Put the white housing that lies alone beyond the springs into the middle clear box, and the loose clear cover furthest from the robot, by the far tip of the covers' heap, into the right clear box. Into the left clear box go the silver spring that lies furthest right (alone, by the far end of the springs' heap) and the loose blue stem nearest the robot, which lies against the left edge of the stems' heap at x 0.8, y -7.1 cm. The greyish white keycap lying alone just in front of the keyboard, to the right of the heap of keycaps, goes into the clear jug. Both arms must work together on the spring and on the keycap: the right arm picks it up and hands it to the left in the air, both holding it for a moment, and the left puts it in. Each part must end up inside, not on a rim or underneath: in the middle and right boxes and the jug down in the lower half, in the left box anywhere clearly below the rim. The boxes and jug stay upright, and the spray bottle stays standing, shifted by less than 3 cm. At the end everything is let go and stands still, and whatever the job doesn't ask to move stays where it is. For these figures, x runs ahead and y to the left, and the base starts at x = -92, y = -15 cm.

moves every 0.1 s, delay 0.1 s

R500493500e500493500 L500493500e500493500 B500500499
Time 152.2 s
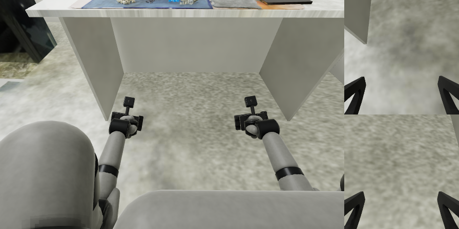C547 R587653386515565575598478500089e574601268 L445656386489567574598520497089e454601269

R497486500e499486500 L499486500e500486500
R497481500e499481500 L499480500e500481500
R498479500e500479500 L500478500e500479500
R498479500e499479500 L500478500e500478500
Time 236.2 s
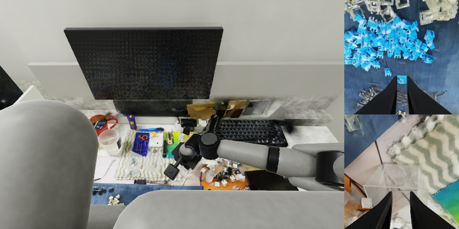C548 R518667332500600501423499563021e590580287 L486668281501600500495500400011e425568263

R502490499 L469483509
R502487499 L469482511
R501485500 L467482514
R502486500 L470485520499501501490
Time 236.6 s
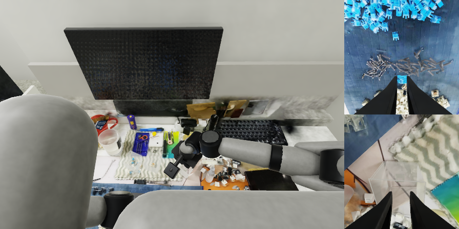C548 R518664332500600501423499563021e591579288 L476663284501600501495501400011e420556262

R503486499 L477487526
R503487499 L479489531500502501490e499476508
R508485499 L481492532500506501490e501481511
R512483497 L486494535499509501490
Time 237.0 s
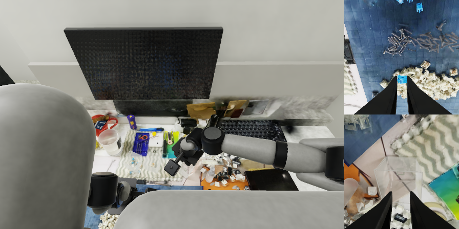C548 R519658331499600501423499563021e594576288 L465658295500600500491500400011e418546264

R514482497 L494494538500510500490
R516483496 L495495540501509500490
R517482495 L496498538500509501490
R518483495 L497498538500509501490
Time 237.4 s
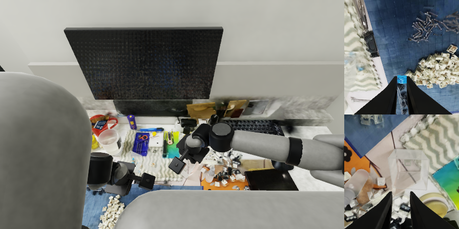C548 R524651330499600501423499563021e600571287 L464658310501600500479500402011e419545268

R519483496 L499497539500508500490
R519483496 L498498538500508500490
R517484497 L497498534500507501490
R511489498 L499498522500505501490
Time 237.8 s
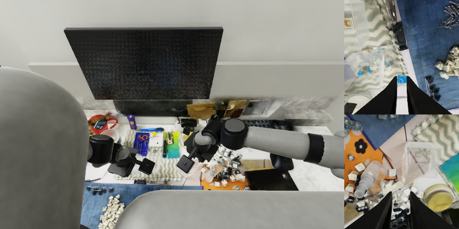C548 R529646328500600501423499563021e605567285 L463657323501600500470500405011e421547272

R509490498 L500498518500504500490
R508490498e507485500 L499499517499504500490
R509490499e506484500 L497498519500504501490
R507491500 L499497516500504501490
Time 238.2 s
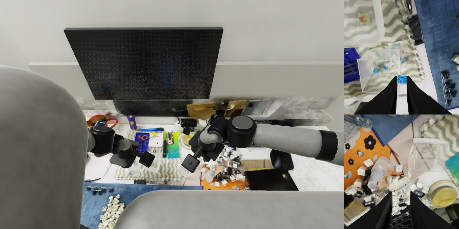C548 R533643327500600500423500563021e608563284 L463658330501600500465501406011e422549275

R505492499 L499498512500503501490
R504494498 L498498511
R504495499 L498498510499502501490
R503495499 L499497509
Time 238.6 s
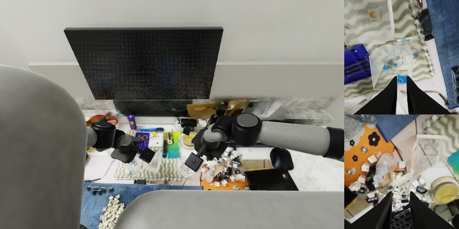C548 R535641327501600500423500564021e610560283 L463658334501600500462501408011e423550277

R502494499 L499497510500502501490
R502494499 L498497509
R501495500 L498498506
R501497500 L498497503
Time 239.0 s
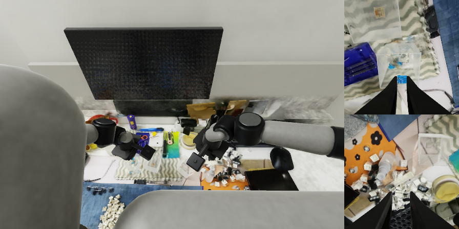C548 R536639327501600500423500564021e610559283 L463658337501600500460501408011e424550278

R500497500 L498497502
R500497500 L498497502
R499497500 L498498501
R499497500 L498498502
L499498502
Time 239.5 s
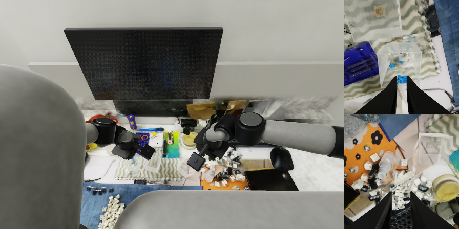C548 R536639327501600501423500564021e611558283 L463658337501600500460500408011e424550278

L499498501
hold
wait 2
L500508501
L500517501
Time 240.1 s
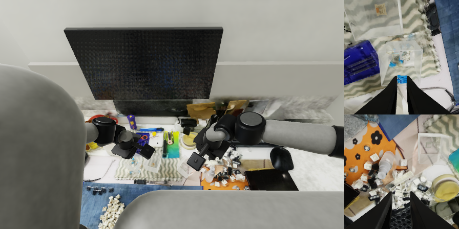C548 R536639327501600501423500564021e611558283 L463658338500600500460500409011e425551279

L501514500
L503515496
L502514499
L501513499
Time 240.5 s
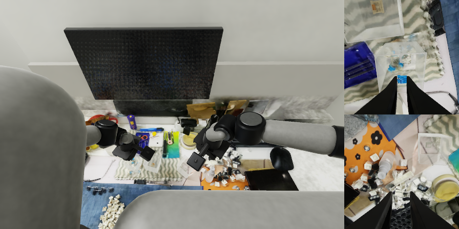C548 R536639327500600501423500564021e611558283 L462663338499600499460499408011e426554280

L503510499
L503509501
L502509501
L502507500
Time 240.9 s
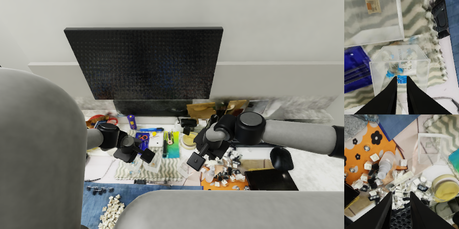C548 R536639327500600501423500564021e611558283 L462667338499600499460499408011e427557280

L502507500
L501507501
L502507500
L502505499
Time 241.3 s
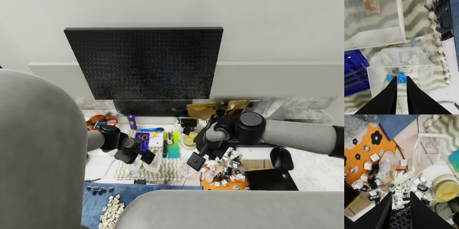C548 R536639327500600501423500564021e611558283 L462669338499600499460499408011e428558281

L502502500
hold
hold
hold
hold
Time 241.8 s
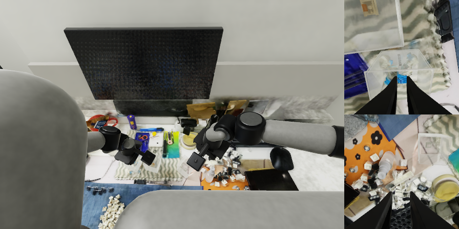C548 R536639327500600501423500564021e611558283 L462669338500600499460499409011e428559281

hold
hold
hold
L501500500500499500514
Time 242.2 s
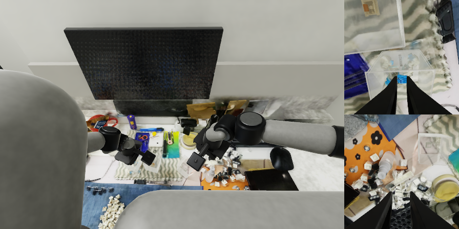C548 R536639327500600501423500564021e611558283 L462670338500600499460499408011e428559281

L501499500500499500508
L500499500500499500506
hold
hold
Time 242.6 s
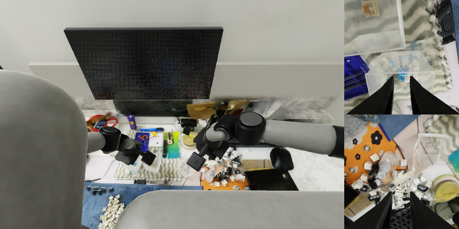C548 R536639327500600501423500564021e611558283 L463670338500600499460499408019e428559281

hold
hold
hold
L500494501
L500489500
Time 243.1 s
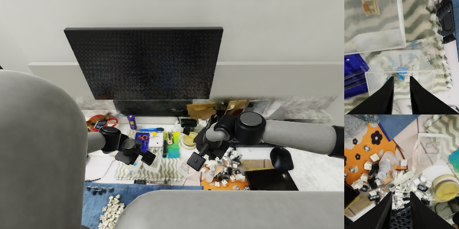C548 R536639327500600501423500564021e611558283 L463670338500600499461499408019e428559280

L501486500
L498484500
L498481498
L499477496
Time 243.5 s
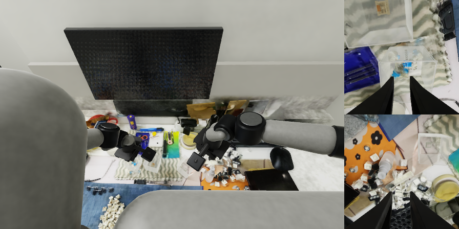C548 R536639327500600501423500564021e611558283 L464664339501600501461502408019e426555279

L496469493
L493463490
L490458485498501501500
L488455483
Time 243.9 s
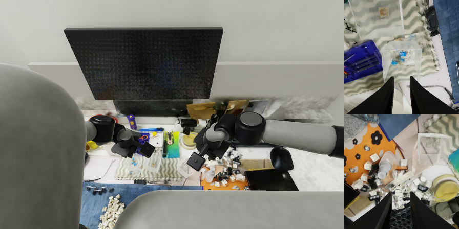C548 R536639327500600501423500564021e611558283 L463650336502600501460502408019e423546276

L491471488
L494490494
L498501495
L500501494
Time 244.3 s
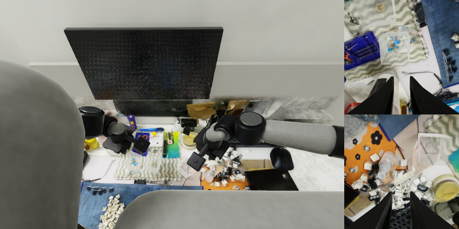C548 R536639327500600501423500564021e611558283 L461642335501600502460502408019e420538273

L500501494
L499502494
L499501497
hold
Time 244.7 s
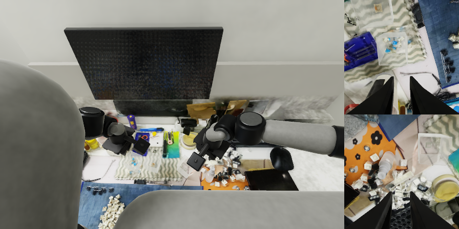C548 R536639327500600501423500564021e611558283 L460643334501600501460501408019e420538273

hold
hold
hold
hold
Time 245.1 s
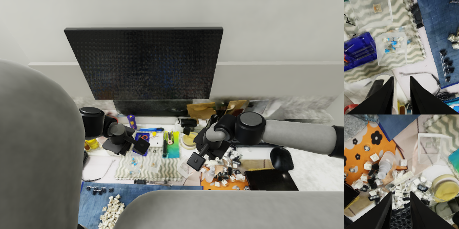C548 R536639327500600501423500564021e611558283 L460643333501600500460501408019e420538273

hold
hold
hold
hold
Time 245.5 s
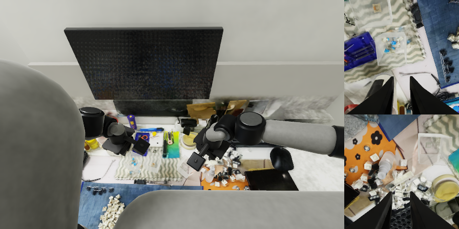C548 R536639327500600501423500564021e611558283 L460643333500600500460500408019e420538273

hold
hold
hold
hold
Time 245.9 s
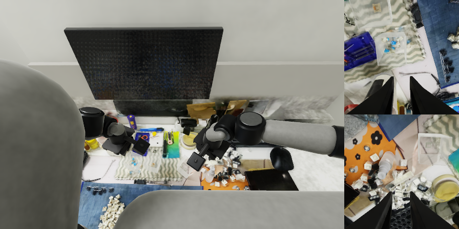C548 R536639327500600501423500564021e611558283 L460643333500600500460500408019e420538273

done
